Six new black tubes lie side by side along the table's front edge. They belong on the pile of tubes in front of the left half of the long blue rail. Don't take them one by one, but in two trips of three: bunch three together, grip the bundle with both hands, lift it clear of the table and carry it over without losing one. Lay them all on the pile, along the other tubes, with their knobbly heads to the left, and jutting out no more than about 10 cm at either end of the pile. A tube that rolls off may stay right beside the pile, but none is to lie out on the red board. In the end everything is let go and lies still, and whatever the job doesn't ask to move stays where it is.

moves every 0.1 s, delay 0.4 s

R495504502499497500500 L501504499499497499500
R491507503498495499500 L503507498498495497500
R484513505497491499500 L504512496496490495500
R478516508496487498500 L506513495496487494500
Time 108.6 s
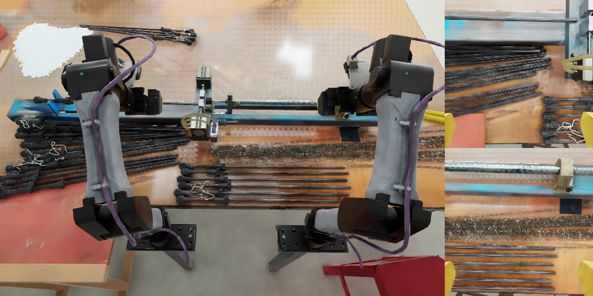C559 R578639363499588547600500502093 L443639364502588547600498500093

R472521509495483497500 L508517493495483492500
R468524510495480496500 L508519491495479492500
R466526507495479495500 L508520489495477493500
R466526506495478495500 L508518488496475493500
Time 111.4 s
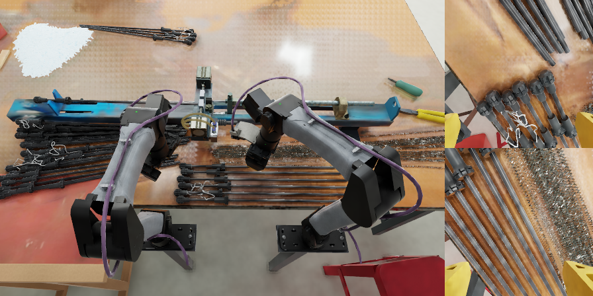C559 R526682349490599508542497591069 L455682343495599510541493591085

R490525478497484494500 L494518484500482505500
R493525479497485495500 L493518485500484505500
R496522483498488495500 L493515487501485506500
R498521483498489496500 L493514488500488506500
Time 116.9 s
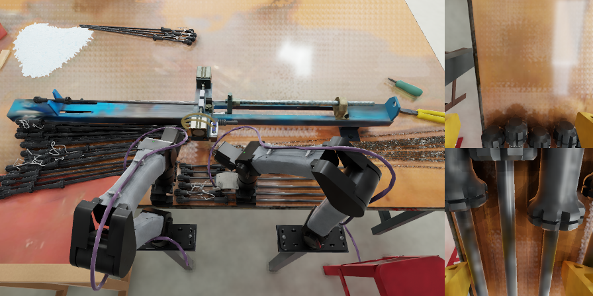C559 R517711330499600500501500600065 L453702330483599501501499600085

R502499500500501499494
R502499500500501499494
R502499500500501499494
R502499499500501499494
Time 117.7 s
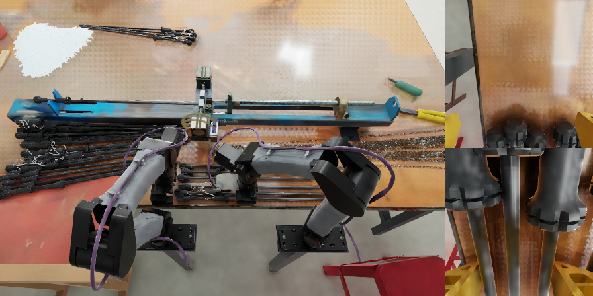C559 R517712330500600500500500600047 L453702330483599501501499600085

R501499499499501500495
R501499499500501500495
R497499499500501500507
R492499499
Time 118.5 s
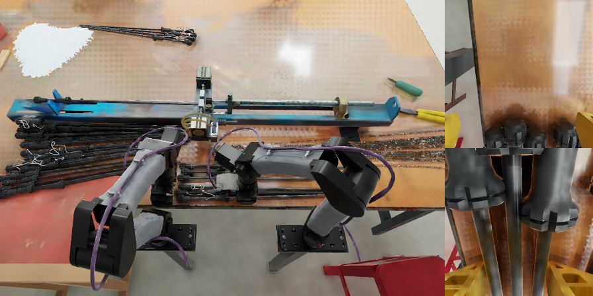C559 R517712330500600500500500600041 L453702330483599501501499600085

R479499502
R481499502
R486499502
R489499501
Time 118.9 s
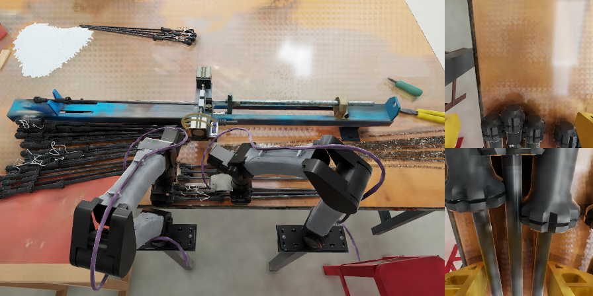C559 R512712329502600501500499600041 L453702330483599501501499600085

R491499501499501501514
R492498501499500501510
R493497501499500501505
R494495500
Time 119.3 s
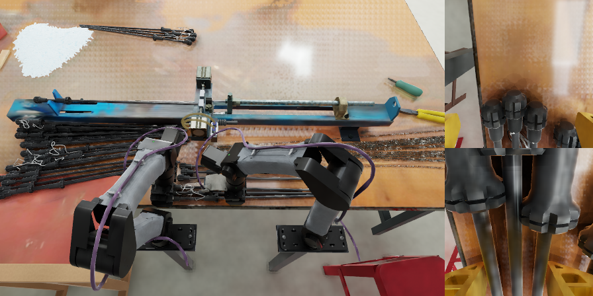C559 R509712329502600501500499600041 L453702330483599501501499600085

R498489501
R502483501
R513475502
R523468503
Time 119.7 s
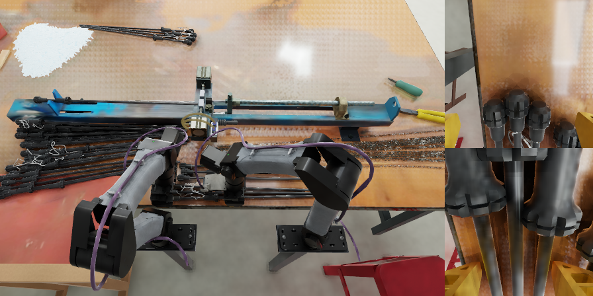C559 R509712330502600501501499600051 L453702330483599501500499600085

R535469505
R544477504499499502500
R549488499497498500500
R550492497496497500500
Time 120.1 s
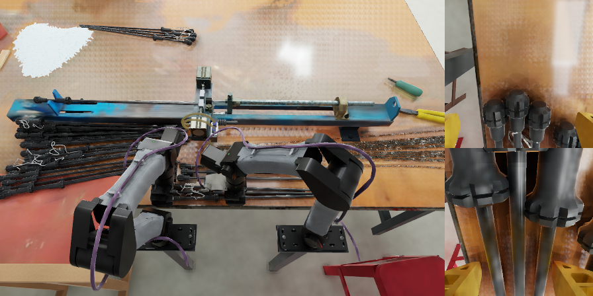C559 R511708330502600501501499600051 L453702330483599501500499600085

R547492499497496502500
R544492498497495503500
R543492496497494504505
R543494494496493504505
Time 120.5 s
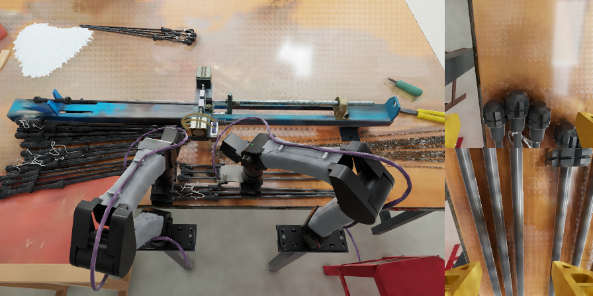C559 R524703333500600503505497600051 L453702330483599501500499600085

R541495492496493505500
R541496489496493505500
R540496487496492506500
R538497486496492506500
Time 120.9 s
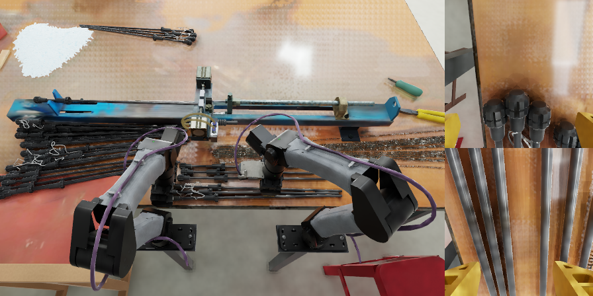C559 R539702336497600504506497600056 L453702330483599501500499600085

R537498484496492507500
R536499481497491507500
R534499480497491507500
R530500481498490506500
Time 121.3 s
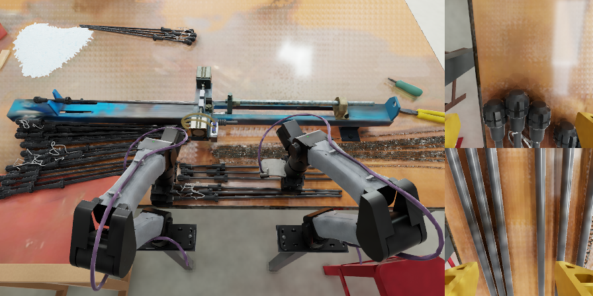C559 R554701336495600503508497600056 L453702330483599501500499600085

R524500484498489506500
R519501486498490506500
R512500487498491506500
R508501489497492506500
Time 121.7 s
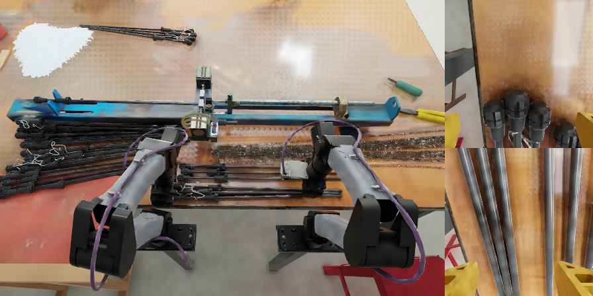C559 R569702333492600502509498600056 L453702330483599501500499600085

R505501490497493506500
R504501491497495506500
R503500493498496506500
R502499494499496505500
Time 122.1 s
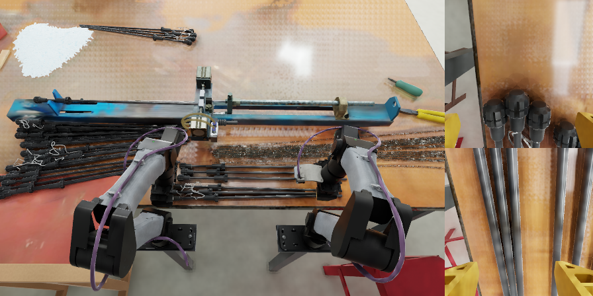C559 R576702332492600502506498600056 L453702330483599501500499600085

R500498496500497505500
R501498497500497505500
R502499497500498505500
R500498498500498505500
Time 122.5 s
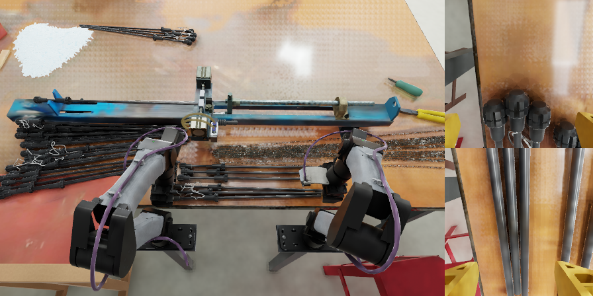C559 R580704330491600500503501600056 L453702330483599501500499600085

R498497500501498504500
R496496501501498504500
R496496501501499504500
R496496501501499504500
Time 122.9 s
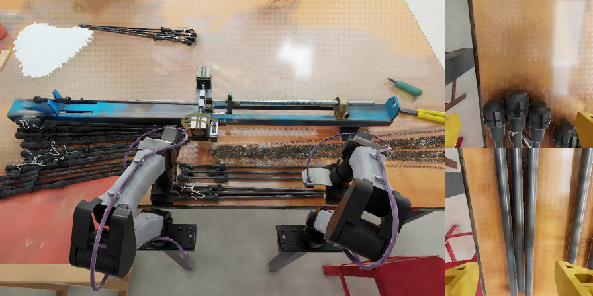C559 R582704329490599499502502600056 L453702330483599501500499600085

R496496501501499504500
R496496501501499504500
R496496501501499504500
R496496501501499504500
R497496501501499503500
R498496500
R498497500
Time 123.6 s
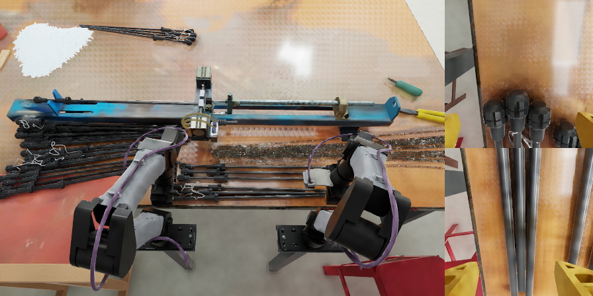C559 R582704329489599499501502600056 L453702330483599501500499600085

R498497499
R498497499
R499497499
R499497499
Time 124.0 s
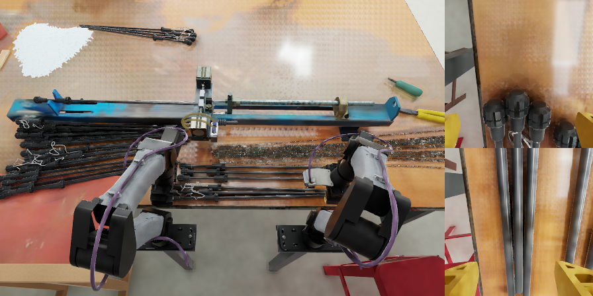C559 R581704329488599500500500600056 L453702330483599501500499600085

R499497499
R499497499
R499498498
R498498498
R498499498
R499499498
R499499499
R499499499
hold
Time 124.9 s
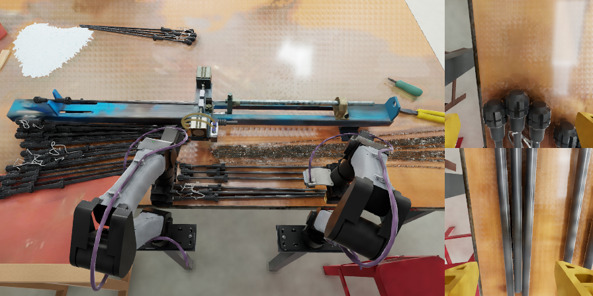C559 R581704330487599500500500600056 L453702330483599501500499600085

R499499499
hold
hold
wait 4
R505504500500502499495 L507504500
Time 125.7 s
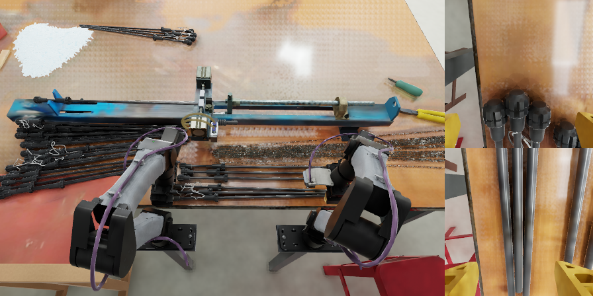C559 R581703329487599499500501600056 L453702330483599501500499600085

R510509501499503498495 L514507500
R510509501500502498500 L513507500
R509513503501500496500 L508511502
R508516504502498494500 L505513504501496500500
R507517502502498494500 L505513505
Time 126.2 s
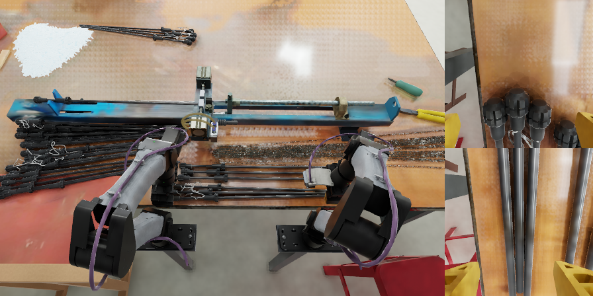C559 R581704329486599498501502600051 L455702330483599502502499600085

R506519500500498494500 L504512506
R507517500500498493500 L503510507
R507517501500498493500 L502510506
R506515500500498493500 L502509506
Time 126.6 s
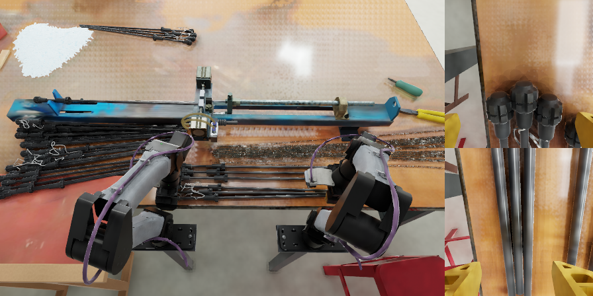C559 R582706329486599499503501600051 L457705328482598499501501600085

R505515500500499494500 L502509506
R505516500500500495500 L502509506
R505515499500500495500 L502508506
R505512499500500495500 L502506506
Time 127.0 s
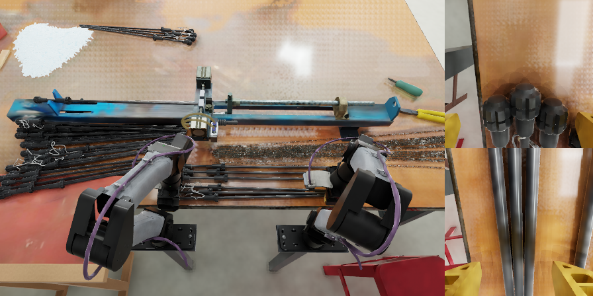C559 R583709330489599499501501600051 L457707329482598500500500600085

R505509499501500495500 L502504506
R505508499500500495500 L502503505
R505508499500500495500 L502503504
R505508499500500495500 L501503503
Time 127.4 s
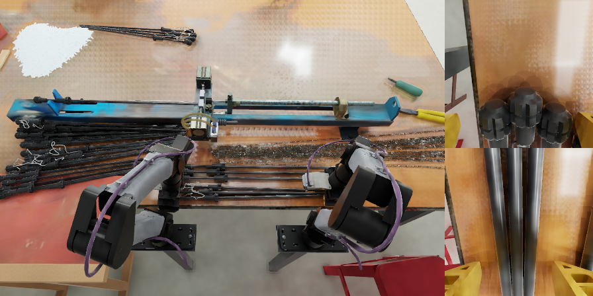C559 R583711330489599499501501600051 L457709329482598500500500600085

R505508499500500495500 L501502503
R505508499500500495500 L501502502
R505508499500500495500 L501502502
R505508499500500495500 L501502502
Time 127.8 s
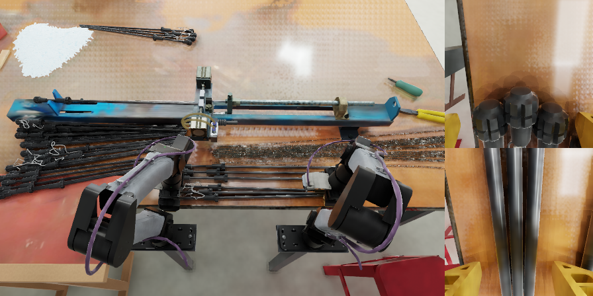C559 R583711330489599499501501600051 L457709329483598501500499600085

R505508499500500495500 L501502502
R505508499500500495500 L501502502
R504508500501500496500 L501501502
R504508500501500496500
R504508500501500496500
R504508500501500496500
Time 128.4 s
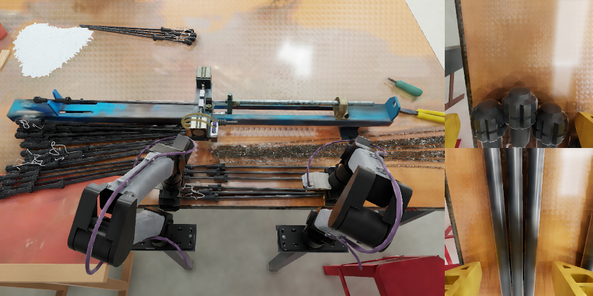C559 R583711330489599499501501600051 L457710330483598501500499600085

R503508500501500496495 L500500500500500500495
R504508500501500496495 L500500500500500500495
R504508499500501496494 L500500500500500500494
R503507498500501497494 L500500500500500500494
R503507497500501497494 L500500500500500500494
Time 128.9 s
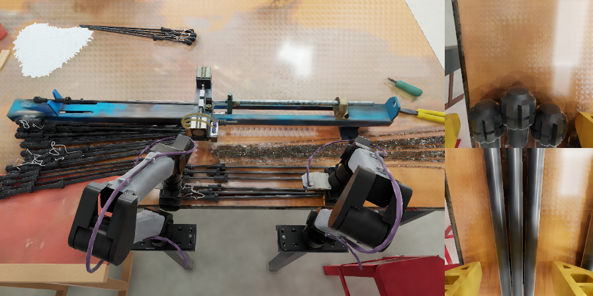C559 R583711330490599499500501600049 L457710330483598501500499600083

R503507496499501497500 L500500500500500500494
R503507496499501497500 L500500500500500500494
R503507496499501497500 L500500500500500500494
R503507496499501497500 L500500500500500500494
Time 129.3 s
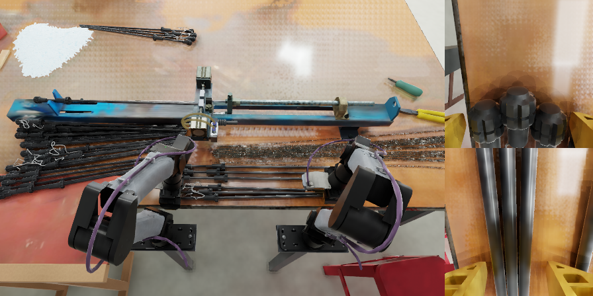C559 R583712331490600500500500600041 L457710330483598501500499600074

R503507496499501497500 L500500500500500500494
R503507496499501497500 L500500500500500500494
R503507496499501497500 L500500500500500500494
R503507496499501497500 L500500500500500500494
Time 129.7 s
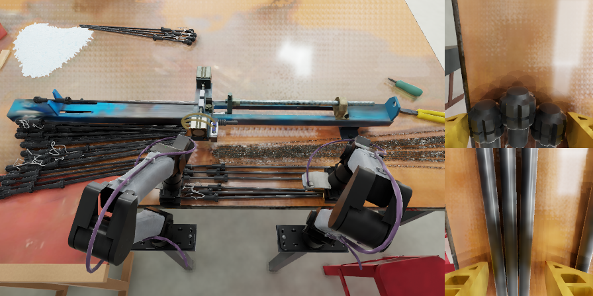C559 R583712331490600500500500600040 L457710330483598501500499600065

R503507496499501497500 L500500500500500500494
R503507496499501497500 L500500500500500500494
R503507496499501497500 L500500500500500500495
R503507496499501497500 L500500500500501500507
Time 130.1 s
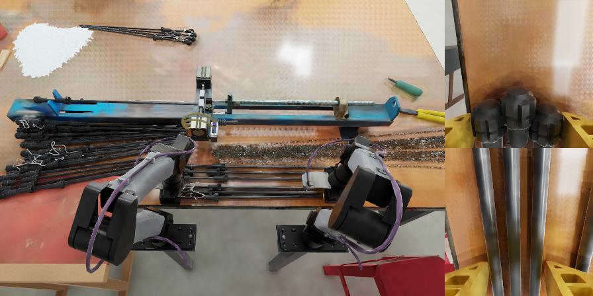C559 R583712331490600500500500600040 L457710330483598501500499600058

R503507496499501497500 L500502500
R503507496499501497500 L500504500
R503506496499501497500 L500506500
R503506496499501497500 L500509500
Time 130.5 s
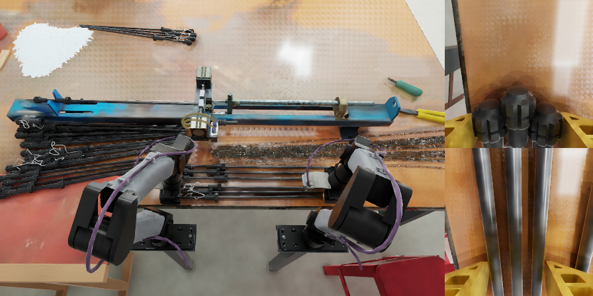C559 R583712331490600500500500600040 L457710330483598501500499600057

R503506496499501497500 L500511500
R503505496499501497500 L500513500
R503505496499501497500 L500513500
R503505496499500497500 L501512500
R503505496499500497500 L501510499
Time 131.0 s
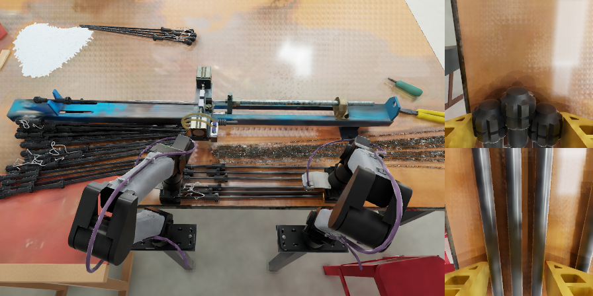C559 R583712331490600500500500600040 L457710330482598502500498600057

R503505496499500497500 L500509498
R503505496499501497500 L500509498
R503505496499500497500 L500509497
R503505496499500497500 L500509498
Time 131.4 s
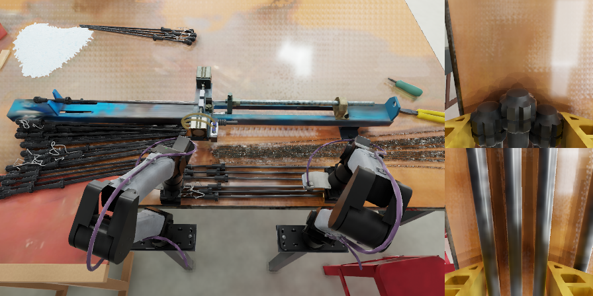C559 R583712331490600500501500600040 L457711331482598503500497600057

R503505496499500497500 L500509497
R503505496499500497500 L500509497
R503505496499500497500 L500509497
R503505496499500497500 L500509497
R503505496499501497500 L500509497
R503505496499500497500 L500509497
R503505496499500497500 L500509497
R503505496499500497500 L500509497
R503505496499500497500 L500509498499500499490
R503505496499500497500 L500509498
R503505496499500497500 L500509498
R503505496499500497500 L500508498
R503505496499500497500 L501508498
R503505496499500497500 L500508497
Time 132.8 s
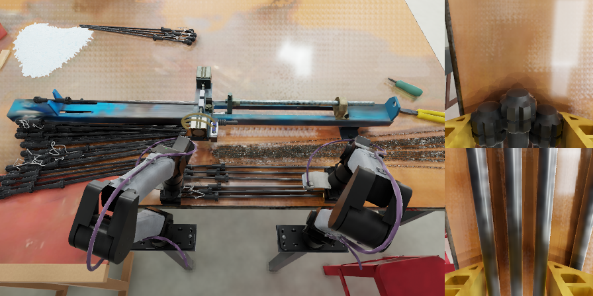C559 R583712331490600500501500600040 L457711331482598503500497600056

R503505496499500497500 L500508497499500499460
R503505496499500497500 L500508497
R503505496499500497500 L500508497
R503505496499500497500 L500508497
R503505496499500497500 L500508497
R503505496499500497500 L500508497
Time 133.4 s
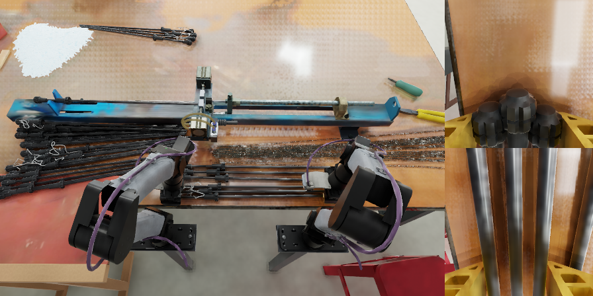C559 R583712331490600500501500600040 L457711331482598503500497600055

R503505496499500497500 L500508497
R503505496499500497500 L500508497
R503505496499500497500 L500508497
R503505496499501497500 L500508497
R503505496499500497500 L500508497
R503505496499500497500 L500508497
R503505496499500497495 L500508497
R503505496499500497495 L500508497
R503505496499501497495 L500508497
R503505497499500497495 L500508497
R503505497499500497495 L500508497
R503505497499500498495 L500508497
R503505497499500498509 L500508497
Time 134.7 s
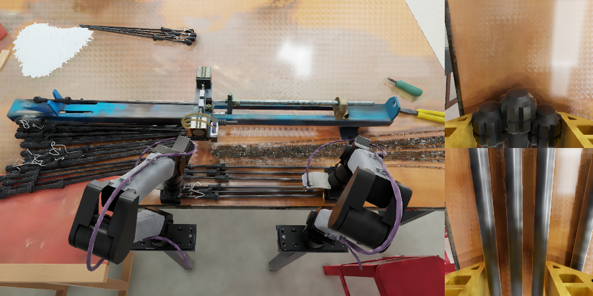C559 R583712330490600500501500600037 L457711331482598503500497600054

R503505498 L500508497
R502505498 L500508497
R503505498 L500508497
R503505497 L500508497
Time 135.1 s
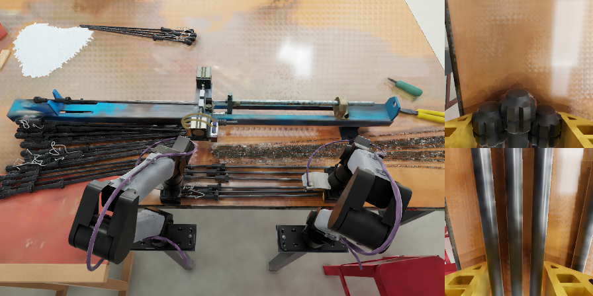C559 R583712330491600500501500600035 L457711331482598503500497600054

R503505497 L500508497
R502505497 L500508497
R502505498 L500508497
R503505497 L500508497
R503505497 L500508497
R503505497 L500508497
R502505498 L500508497
R502505498 L500508497
R503496497 L500495497
R503487497 L500482497
R502477497 L500474498
R500468498 L499464498
R500465500 L498464500
R499469500 L497468499
R498478497 L497476497
